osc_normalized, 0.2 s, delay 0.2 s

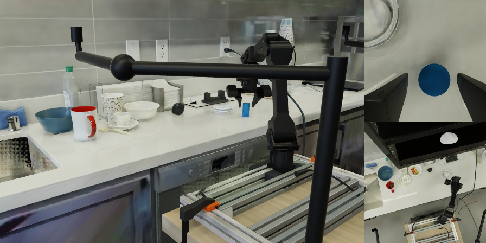R 372 -243 53, 31 -21 -93, -55 -84 0, 52. Camera -594 855 397, 76 -59 -28, -61 -79 0

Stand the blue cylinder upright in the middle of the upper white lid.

[0.006, -0.001, -0.022, 0.000, 0.000, 0.000, -0.21]
